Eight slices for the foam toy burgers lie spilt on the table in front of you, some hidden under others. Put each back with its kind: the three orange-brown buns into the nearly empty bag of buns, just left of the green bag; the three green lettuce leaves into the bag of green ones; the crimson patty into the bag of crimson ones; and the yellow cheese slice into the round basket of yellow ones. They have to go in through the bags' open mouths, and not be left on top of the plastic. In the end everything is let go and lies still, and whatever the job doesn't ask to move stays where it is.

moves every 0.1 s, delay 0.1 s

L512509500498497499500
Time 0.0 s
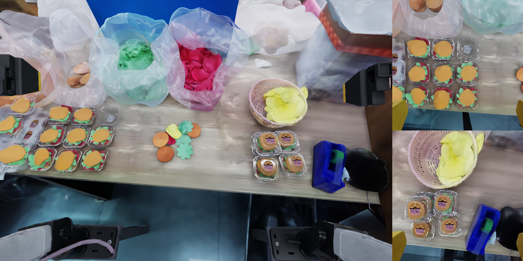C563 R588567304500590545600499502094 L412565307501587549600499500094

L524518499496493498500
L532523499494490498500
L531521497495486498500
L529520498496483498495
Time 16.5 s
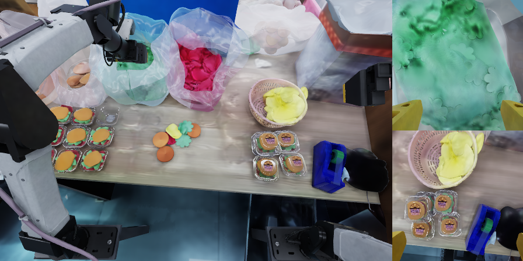C563 R588567304500590544600499502094 L446606374504585553600500492067

L524462455497497500500
L522477456495495500507
L521491456493495500507
L520498455492494500506
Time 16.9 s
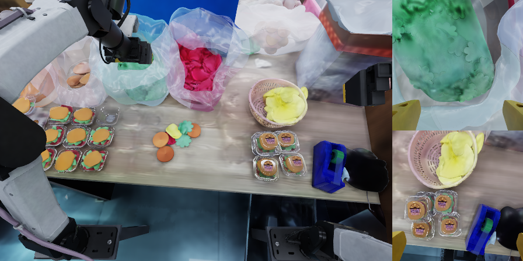C563 R588567304500590544600499502094 L454599361504588547600499493074

L519497455493495500500
L518497455494495500500
L517499455494495500500
L515503455494494501500
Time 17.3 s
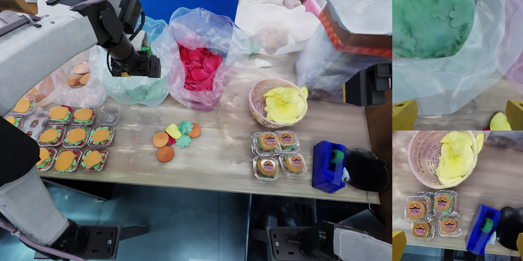C563 R588567304500590544600499502094 L459602349503593538600499495076

L513507456493494501500
L512510457493494501500
L510512458493495500500
L510513458493495500500
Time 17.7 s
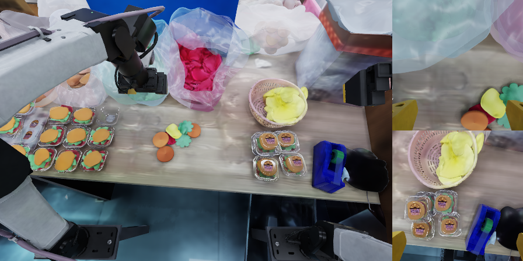C563 R588567304500590544600499502094 L464609335501596527600499499076

L511513458493495500500
L513514458493495499500
L514514458493496498500
L513515459493496498505
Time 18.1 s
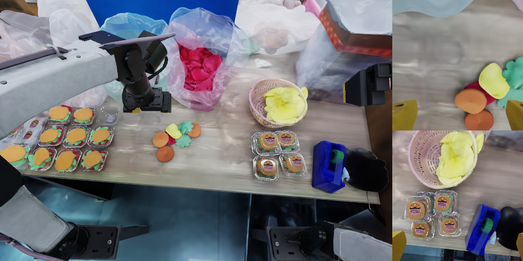C563 R588567304500590544600499502094 L467617323499599516600501501076

L513514460493496498505
L513514460493495498500
L513512463494496498500
L510507470496496498500
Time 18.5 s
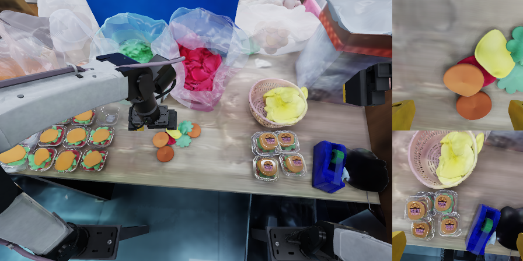C563 R588567304500590544600499502094 L470624313499600508600501503081

L508504475497496499500
L507502478498497499500
L507502480498497499500
L506501481498498499500
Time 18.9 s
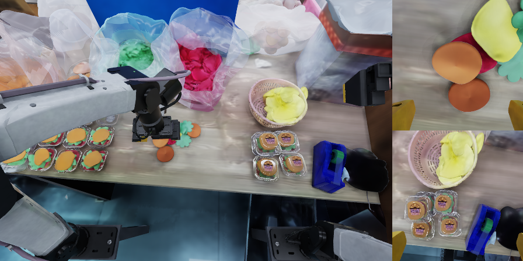C563 R588567304500590544600499502094 L472628306498600502600501506081

L504500484
L504500485499498499500
L503498487
L503497487
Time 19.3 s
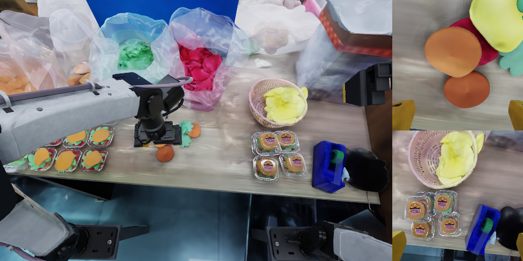C563 R588567304500590544600499502094 L473630303499600500600501507081

L503498487500499499500
L503498486
L503496489
L502494491
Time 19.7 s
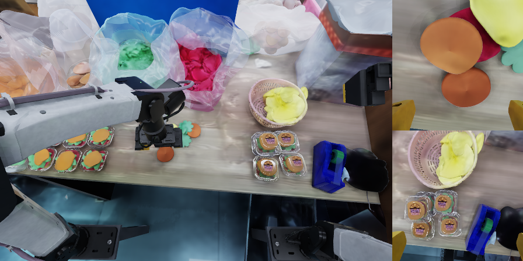C563 R588567304500590544600499502094 L474631301499600498600502508081

L502493493
L501493493
L501493493
L501495495
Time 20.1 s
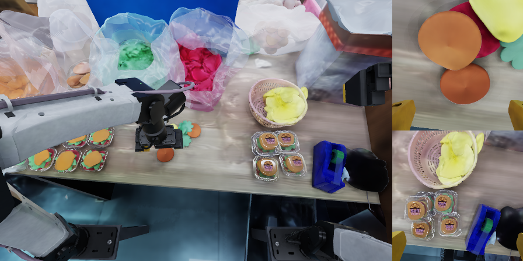C563 R588567304500590544600499502094 L474631300499600499600501508081

L500498497
L499500498
hold
hold
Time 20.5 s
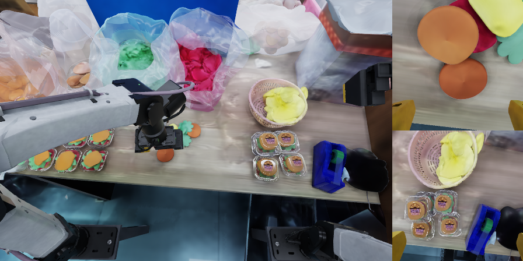C563 R588567304500590544600499502094 L475630299500600500600500508081

hold
L502513498
L503526497
L502532497
L499535496497499502500
L497532496496499503500
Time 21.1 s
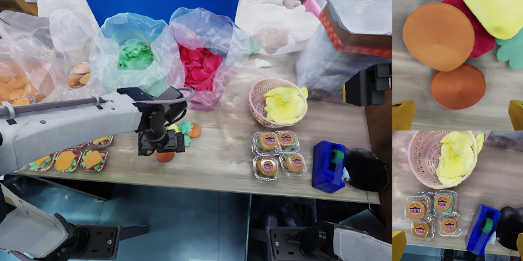C563 R588567304500590544600499502094 L476635299502600502600498508081

L497528496496500503500
L498519498497500502500
L499514499
L499511499498500501495
